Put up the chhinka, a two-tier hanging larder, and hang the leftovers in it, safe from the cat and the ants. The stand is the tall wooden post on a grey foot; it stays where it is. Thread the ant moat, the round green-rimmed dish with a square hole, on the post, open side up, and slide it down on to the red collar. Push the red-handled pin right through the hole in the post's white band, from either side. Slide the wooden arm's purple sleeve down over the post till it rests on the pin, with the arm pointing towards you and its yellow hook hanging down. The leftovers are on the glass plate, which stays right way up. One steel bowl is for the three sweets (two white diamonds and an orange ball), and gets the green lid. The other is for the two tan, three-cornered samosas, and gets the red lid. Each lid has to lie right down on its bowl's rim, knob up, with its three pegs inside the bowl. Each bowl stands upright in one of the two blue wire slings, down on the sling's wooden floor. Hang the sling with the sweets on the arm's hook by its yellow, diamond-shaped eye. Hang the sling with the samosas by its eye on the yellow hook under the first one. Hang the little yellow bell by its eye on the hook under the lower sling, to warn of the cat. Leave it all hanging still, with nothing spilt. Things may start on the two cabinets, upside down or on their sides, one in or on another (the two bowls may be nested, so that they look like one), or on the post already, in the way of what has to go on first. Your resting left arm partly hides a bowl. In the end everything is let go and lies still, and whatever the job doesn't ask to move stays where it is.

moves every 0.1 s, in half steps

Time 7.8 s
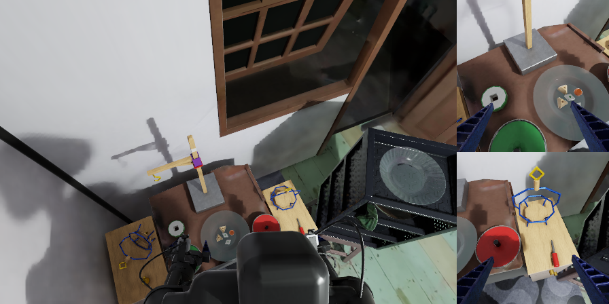C563 R569788300486561578599501517104e589720184 L460787296511560579599499486103e447722179

L483512499495496497500
L464524499489494493500
L438536503480490492500
L421542509476486491500
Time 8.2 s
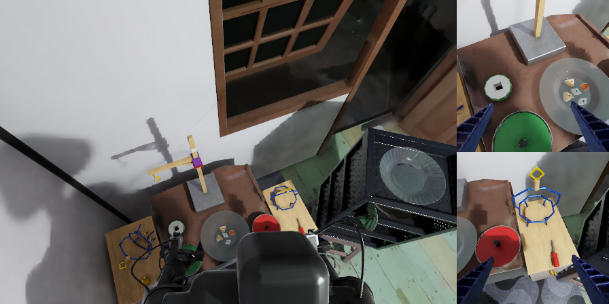C563 R569788300486561578599501517104e589720184 L452793296511568573599491493103e441725184

L411540525473484494500
L409538532467482496500
L433546547472474503493
L455562557476470510493
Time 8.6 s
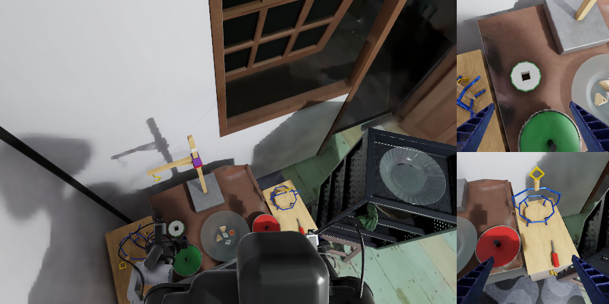C563 R569788300486561578599501517104e589720184 L435804302500582557599492512099e434735199

L492576547482470508500
L503582537488472508500
L514570518491480505500
L512550511493486504500e505514534
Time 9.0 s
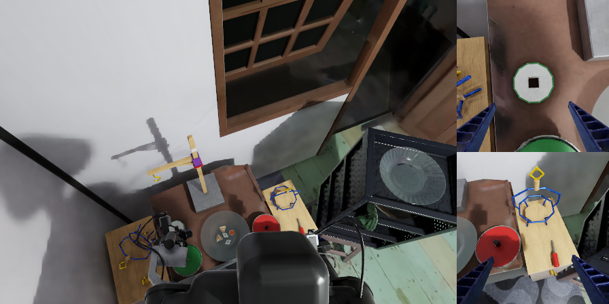C563 R569788300486561578599501517104e589720184 L435818308485586548595499531097e444746212

L508524506496492501500e485502519
L503506503
hold
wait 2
L497518509
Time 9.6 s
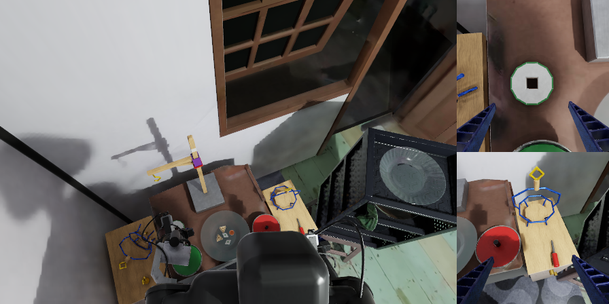C563 R569788300486561578599501517104e589720184 L435820309484587547594500533097e442747215

L493536517500502500500
L491546524
L489550525500504500500e476502535
L493544523e475500533
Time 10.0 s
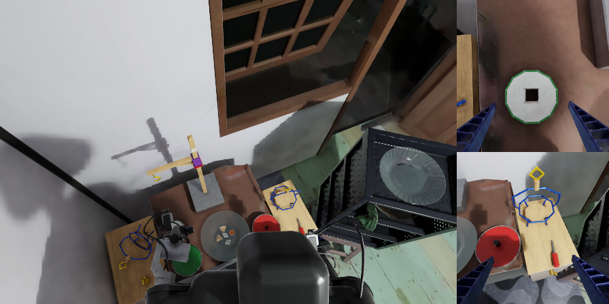C563 R569788300486561578599501517104e589720184 L434829314485587548595500531097e440747220

L493538517
L497530516
L496526514
L501516508500500500460
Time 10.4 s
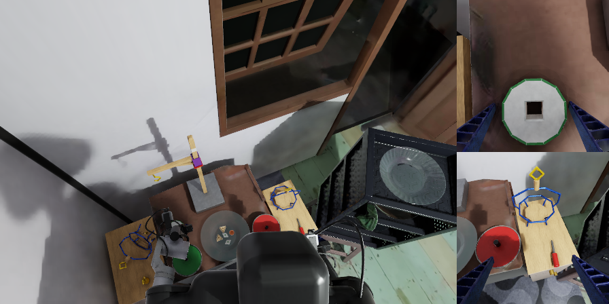C563 R569788300486561578599501517104e589720184 L432835317484587547595500531090e439748225

L503506503500500500460
L504500501500500500460e492498502
L504500501500500500460e490498503
L503500501500502500460
